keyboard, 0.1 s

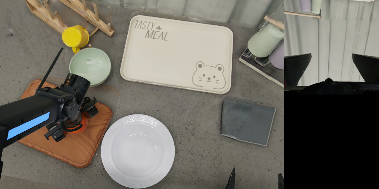R 226 555 41, 13 7 99, -99 5 13, 86. L -203 802 219, -8 99 11, -79 0 -62, 69. Camera 862, 0 93 36, 100 0 0

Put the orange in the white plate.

L> d4 r9 s1 x14
